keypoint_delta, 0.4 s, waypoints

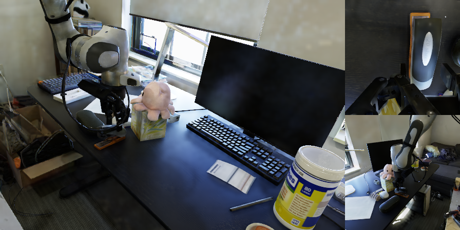R -161 429 740, 0 100 1, -77 0 63, 53. Camera 498, 6 43 90, 99 -13 0

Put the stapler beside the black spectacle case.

R501406500501500494495500500
